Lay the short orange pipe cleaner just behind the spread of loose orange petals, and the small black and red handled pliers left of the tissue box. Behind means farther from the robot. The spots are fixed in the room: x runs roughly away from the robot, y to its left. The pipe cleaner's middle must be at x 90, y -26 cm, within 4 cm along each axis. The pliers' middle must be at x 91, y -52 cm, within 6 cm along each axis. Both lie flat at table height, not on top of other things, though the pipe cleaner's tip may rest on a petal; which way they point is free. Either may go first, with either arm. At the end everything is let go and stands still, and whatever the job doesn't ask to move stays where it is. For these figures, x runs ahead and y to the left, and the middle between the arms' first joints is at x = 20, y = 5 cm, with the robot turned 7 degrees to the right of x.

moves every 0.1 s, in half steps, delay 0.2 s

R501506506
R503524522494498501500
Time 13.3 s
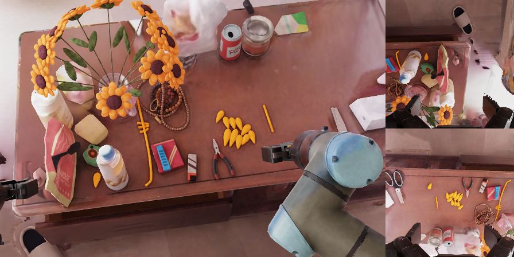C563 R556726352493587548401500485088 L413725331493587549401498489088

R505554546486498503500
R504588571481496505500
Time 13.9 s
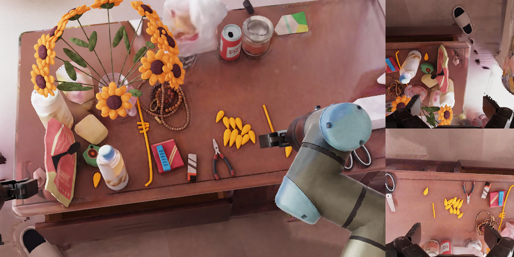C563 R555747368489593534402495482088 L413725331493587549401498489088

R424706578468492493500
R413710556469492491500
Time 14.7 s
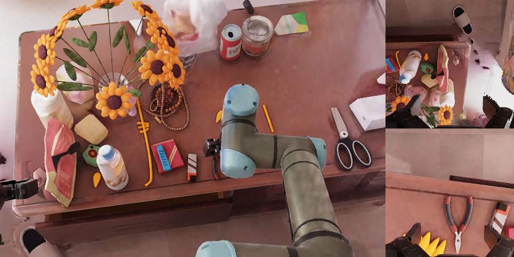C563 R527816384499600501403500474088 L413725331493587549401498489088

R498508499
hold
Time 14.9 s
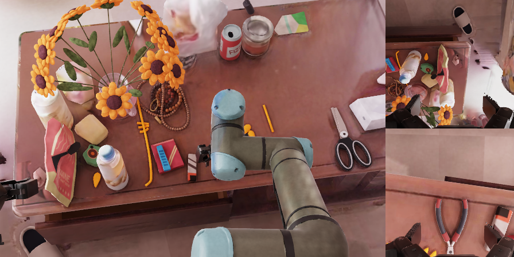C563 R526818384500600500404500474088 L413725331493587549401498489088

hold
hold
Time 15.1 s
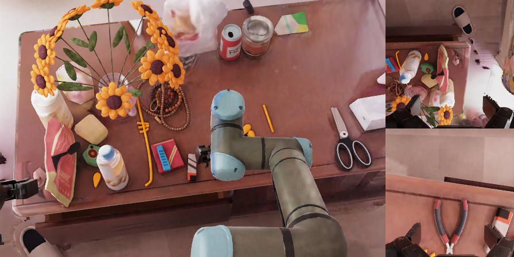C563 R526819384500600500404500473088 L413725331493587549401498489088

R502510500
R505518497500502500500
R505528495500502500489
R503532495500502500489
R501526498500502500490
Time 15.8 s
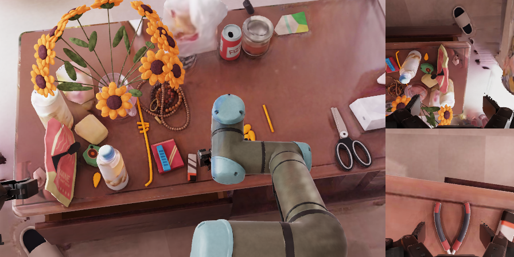C563 R527824383500600500403500474077 L413725331493587549401498489088

R501522498500500500495
R500516498500500500495
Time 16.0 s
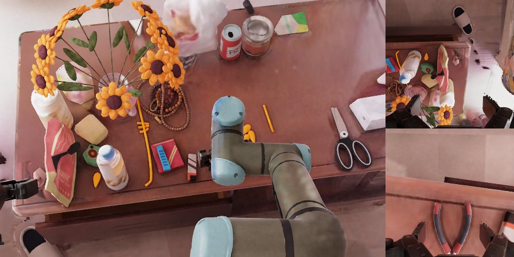C563 R527826383500600500403500475077 L413725331493587549401498489088

R500508498500500500460
R500504500500500500460
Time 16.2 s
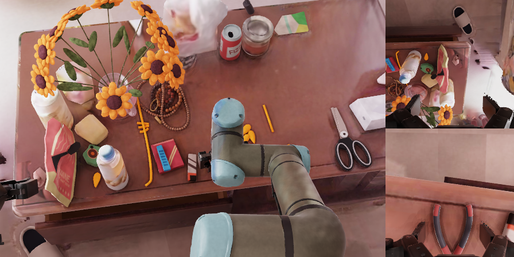C563 R527827383500600500403500475072 L413725331493587549401498489088

R500502500500500500460
R500502500500500500460
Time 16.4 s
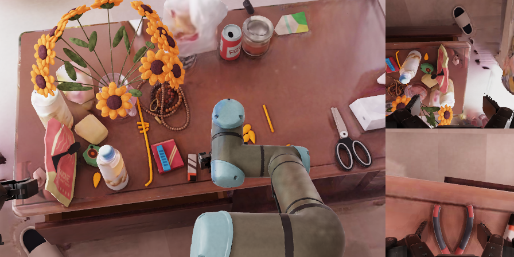C563 R527827383500600500403500475056 L413725331493587549401498489088

R500502500500500500460
R500500500500500500460
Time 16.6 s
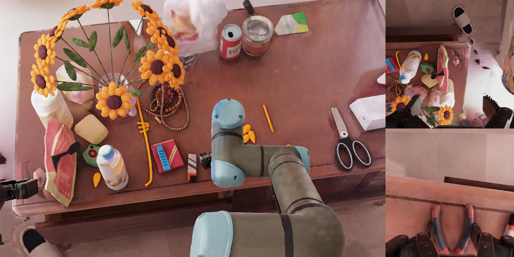C563 R527827383500600500403500475053 L413725331493587549401498489088

R500500500500500500460
hold
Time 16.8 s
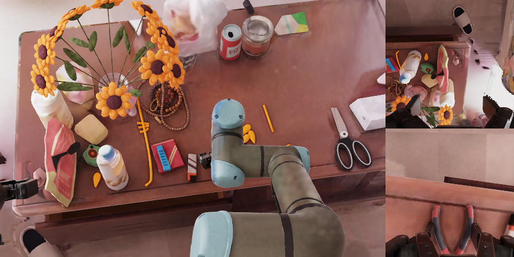C563 R527827383500600500403500475053 L413725331493587549401498489088

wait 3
R502488500
R502476500
R502466500
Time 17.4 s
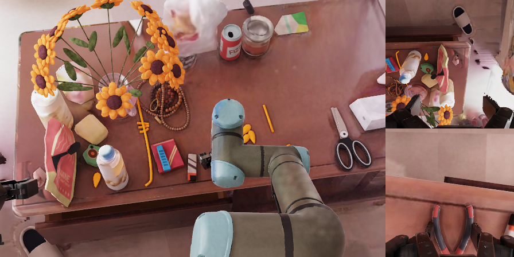C563 R527827383500600500403500475053 L413725331493587549401498489088

R500474502
R503474505
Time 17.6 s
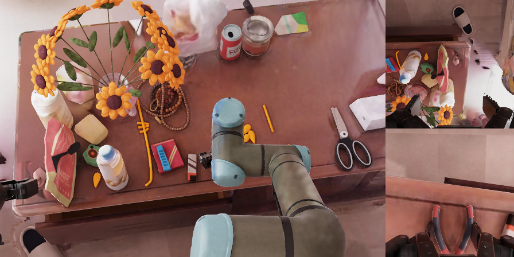C563 R527824383500600500403500475053 L413725331493587549401498489088

R506472509
R509466510
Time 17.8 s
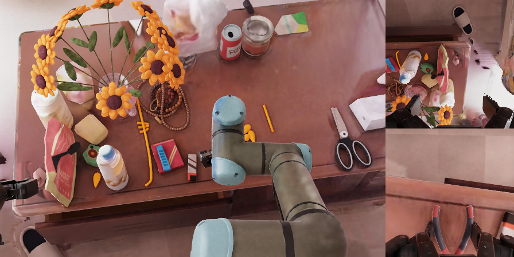C563 R527823383500600500403500475053 L413725331493587549401498489088

R508466508
R508470506
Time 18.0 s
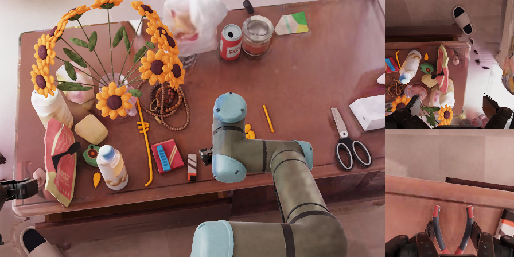C563 R528820384500600500403500475053 L413725331493587549401498489088

R505480505
R503492503
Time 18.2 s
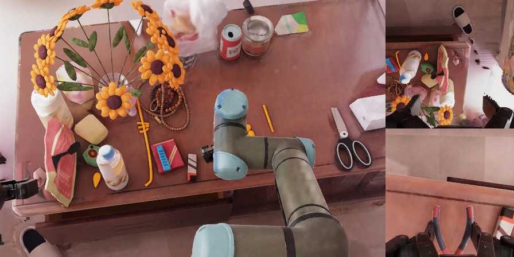C563 R528817385500600500403500475053 L413725331493587549401498489088

hold
hold
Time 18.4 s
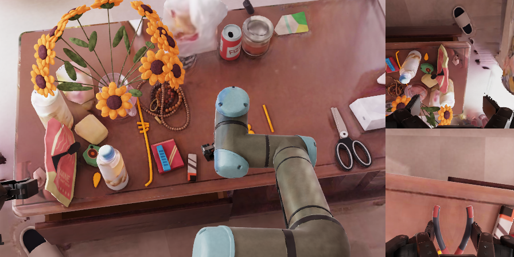C563 R529816385500600500403500475053 L413725331493587549401498489088

hold
R507496513
R523494544
R549492587
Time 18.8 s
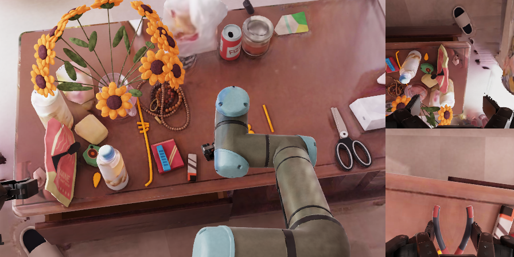C563 R529816385500600500403500475053 L413725331493587549401498489088

R579492625
R606494652
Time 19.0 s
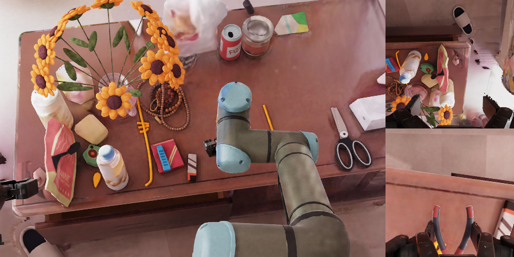C563 R532815392500600500403500475053 L413725331493587549401498489088

R629500663
R648506664
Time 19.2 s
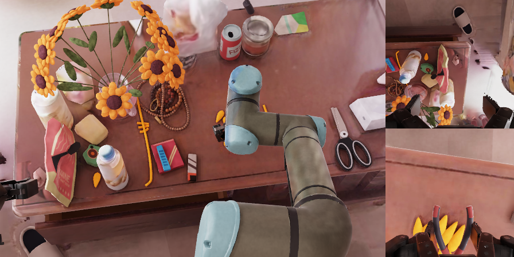C563 R541814406500600500403500475053 L413725331493587549401498489088

R662512655
R664518638
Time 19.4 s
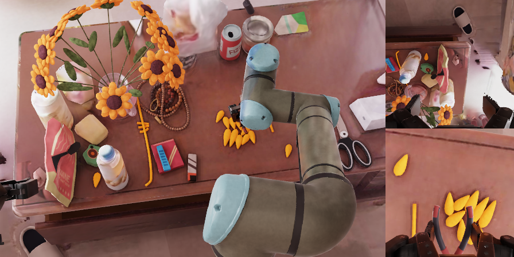C563 R555814421500600500403500475053 L413725331493587549401498489088

R656524613
R638524587
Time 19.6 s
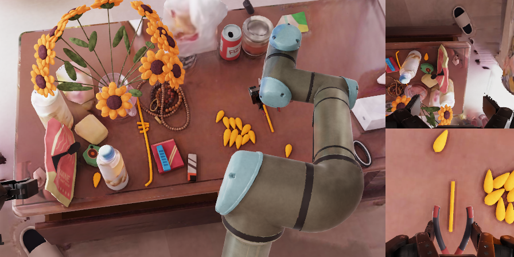C563 R574816438500600500403500475053 L413725331493587549401498489088

R609522560
R570514535
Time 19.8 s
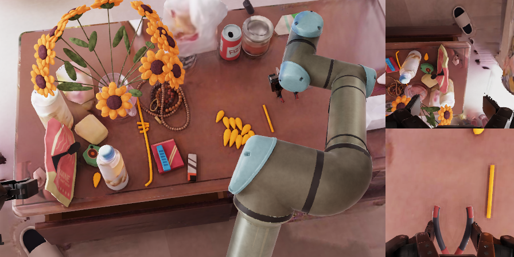C563 R584818444500600500403500475053 L413725331493587549401498489088

R530508513
R507504503
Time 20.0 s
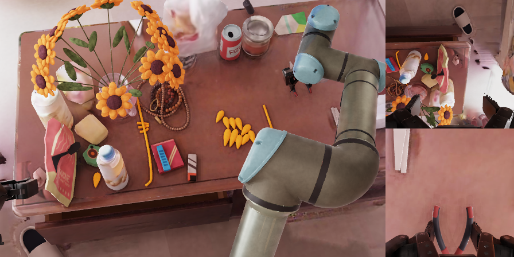C563 R591819448500600500403500475053 L413725331493587549401498489087

hold
hold
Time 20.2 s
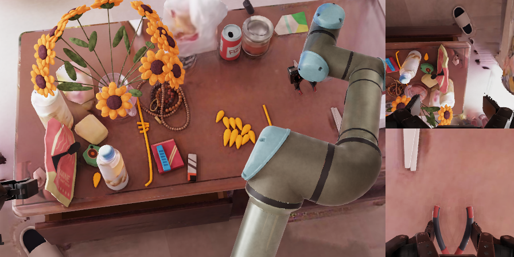C563 R592819449500600500403500475053 L413725331493587549401498489087

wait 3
R500512500
R500522500
R500530500
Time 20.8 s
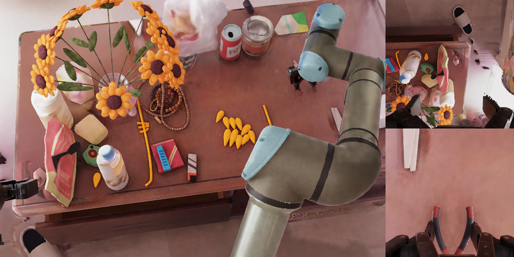C563 R592820448500600500403500475053 L413725331493587549401498489087

R500530500
R500520500
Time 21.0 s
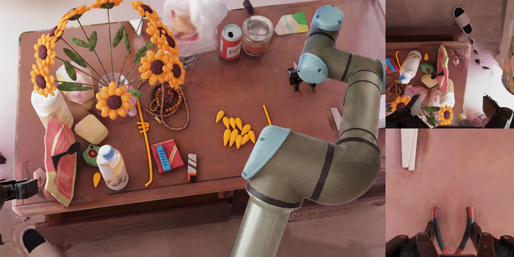C563 R592823448500600500403500475053 L413725331493587549401498489087

R500512500
R500508500
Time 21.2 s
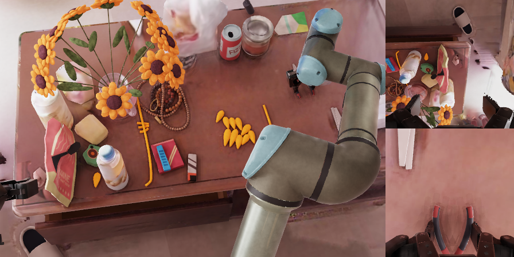C563 R592825448500600500403500475053 L413725331493587549401498489087

R500508500500500500518
R500504500500500500518
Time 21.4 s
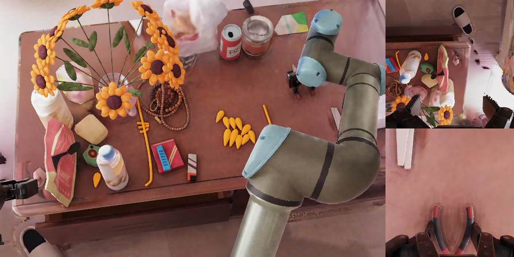C563 R592826448500600500403500475053 L413725331493587549401498489087

R500502500500500500518
R500502498500500500514
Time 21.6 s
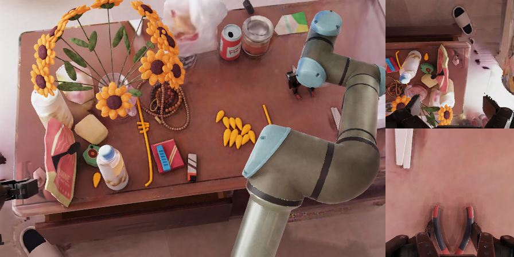C563 R592826448500600500403500475057 L413725331493587549401498489087

R500488498
R498476499
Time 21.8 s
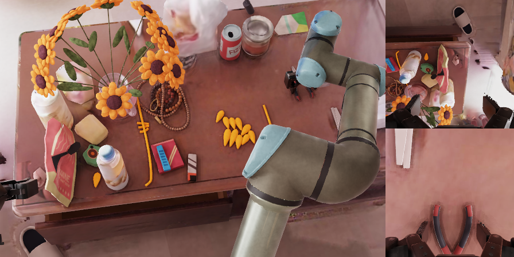C563 R592826448500600500403500475071 L413725331493587549401498489087

R498464500
R496460499
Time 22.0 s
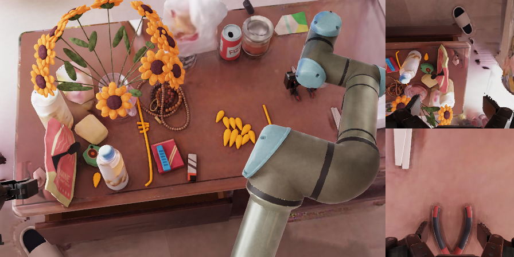C563 R592825448499600499403499475071 L413725331493587549401498489087

R493462496
R490462494
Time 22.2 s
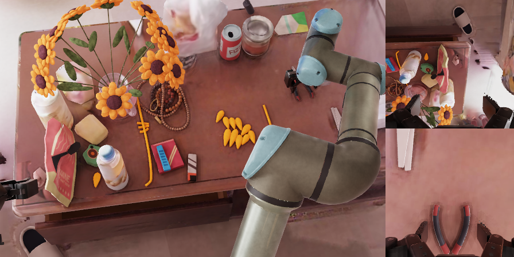C563 R592822448500600500403499475071 L413725331493587549401498489087

R490466492
R493476496
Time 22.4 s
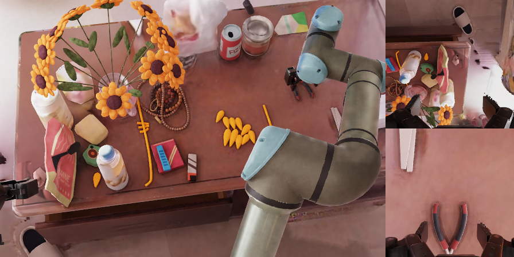C563 R591819447500600500403500475071 L413725331493587549401498489087

R497486497
R500494500
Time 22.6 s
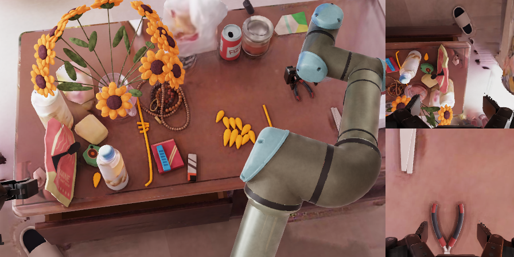C563 R591817447500600500403500475071 L413725331493587549401498489087

R500494500
R500496500
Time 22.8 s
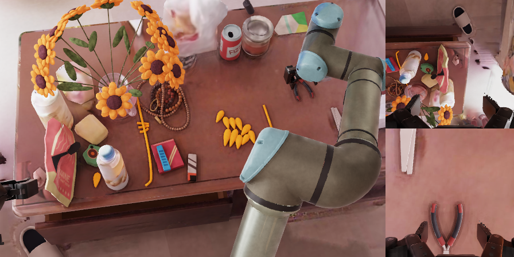C563 R590817447500600500403500475071 L413725331493587549401498489087

R500494500
R500494500
R500494500
R500496500
R500496500
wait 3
R488496493
R456496469
R415496438500502500500
R387496412500504500500
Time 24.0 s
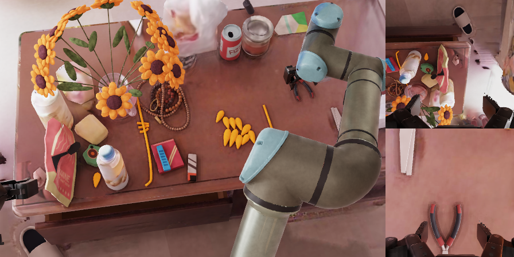C563 R588816445500600500403500475071 L413725331493587549401498489087

R383498398
R397500403502504500500
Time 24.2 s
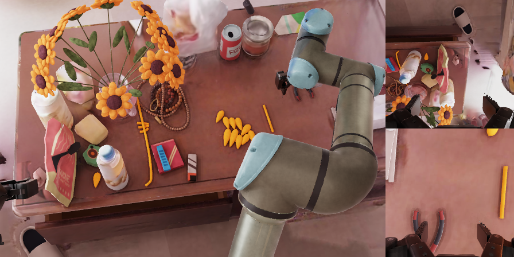C563 R578816437500600500403499476071 L413725331493587549401498489087

R432500430
R468500469
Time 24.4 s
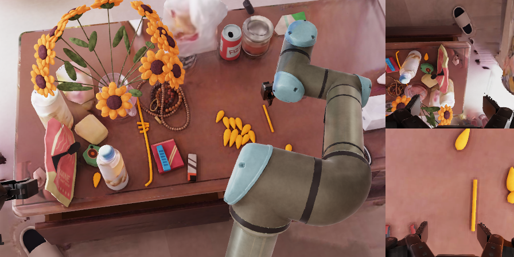C563 R566816426500600500403500477071 L413725331493587549401498489087

R492500494
hold
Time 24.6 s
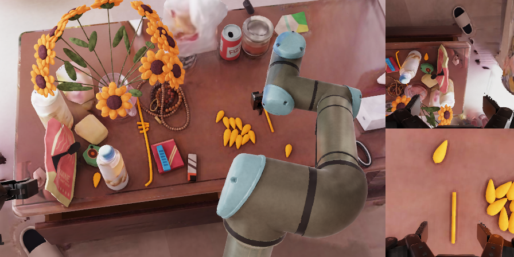C563 R564816423500600500403500477071 L413725331493587549401498489087

hold
hold
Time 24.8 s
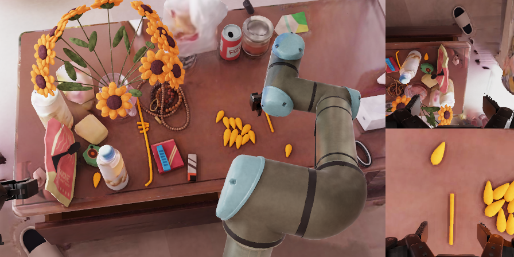C563 R564816423500600501403500477071 L413725331493587549401498489087

R500512500
R500522500
R500534498498500500493
R500534498498502500493
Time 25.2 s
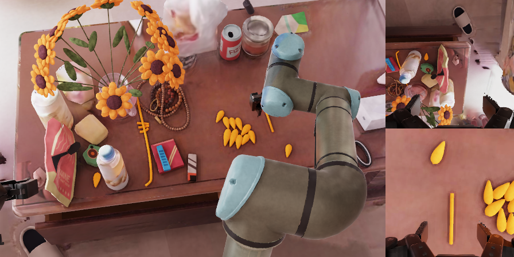C563 R564818423500600501403500477071 L413725331493587549401498489087

R500532498498502500493
R500530500
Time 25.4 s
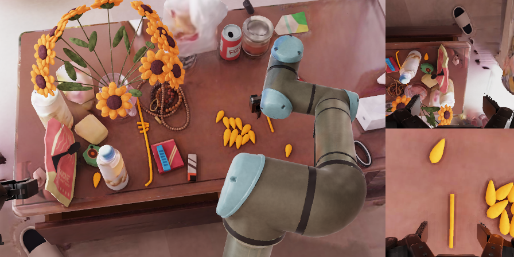C563 R564821423500600500402500478064 L413725331493587549401498489087

R500532500
R500522500
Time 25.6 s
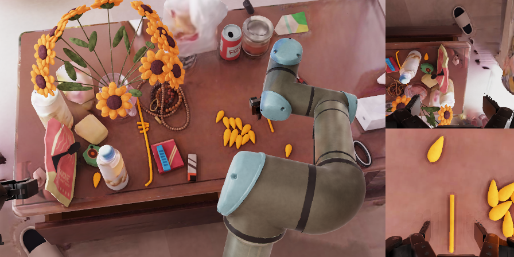C563 R564823423500600500402500478064 L413725331493587549401498489087

R500516498
R500512498
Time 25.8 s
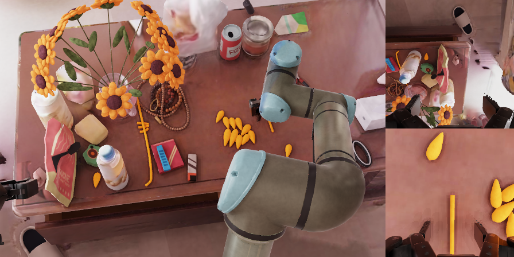C563 R564825423500600500402500478064 L413725331493587549401498489087

R500510498500500500460
R500506500500500500460
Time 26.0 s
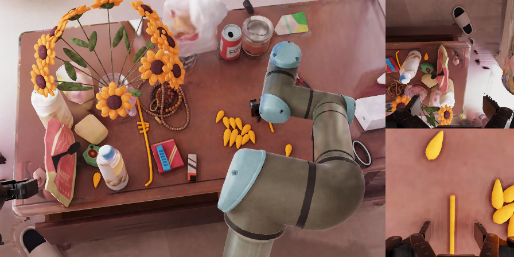C563 R564826423500600500402500478064 L413725331493587549401498489087

R500502500500500500460
R500502500500500500460
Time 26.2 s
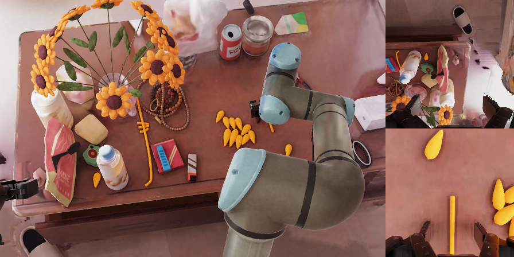C563 R564827423500600500402500478048 L413725331493587549401498489087

R500502500500500500468
R500502500500500500477
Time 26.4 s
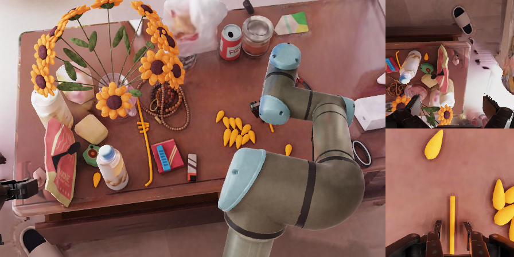C563 R564827423500600500402500478023 L413725331493587549401498489087

R500502500500500500488
hold
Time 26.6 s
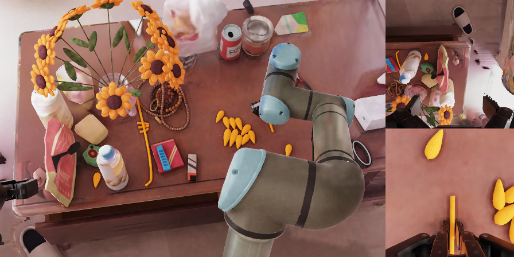C563 R564827423500600500402500478005 L413725331493587549401498489087

hold
hold
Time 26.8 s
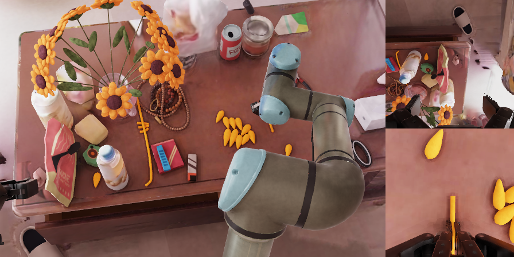C563 R564827423500600500402500478005 L413725331493587549401498489087

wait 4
R500488500
R500476500
R500464500
R500472502
R497474505
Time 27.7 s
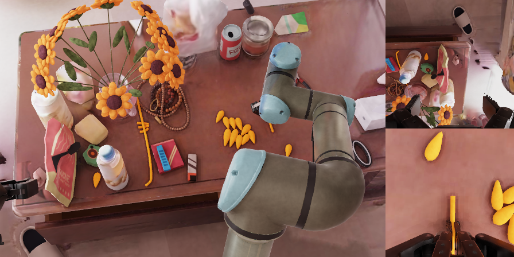C563 R563824423500600500402499478005 L413725331493587549401498489087

R493472506
R490462509
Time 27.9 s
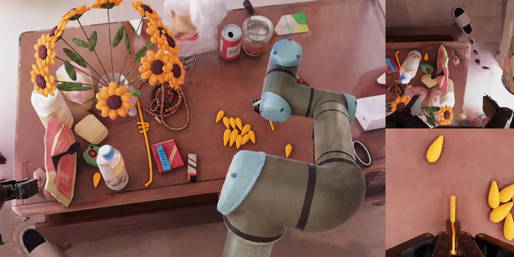C563 R563822423500600500402499478005 L413725331493587549401498489087

R489462507
R491468506
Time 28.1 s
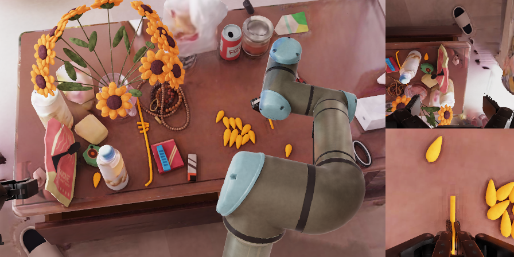C563 R562820423500600500402499478005 L413725331493587549401498489087

R497480503
R501490504
